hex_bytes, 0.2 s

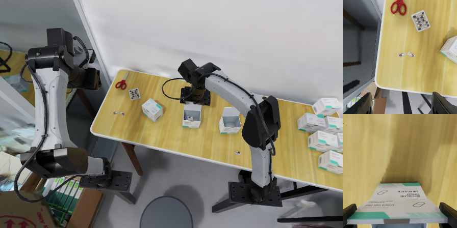R 118 740 496, 1 98 20, 100 1 -9, 79. L -276 560 453, 5 90 44, 100 -2 -8, 56. Camera 862, 2 86 51, 100 -2 0

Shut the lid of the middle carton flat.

8077F380280A8A280A4318008008008008008006D0
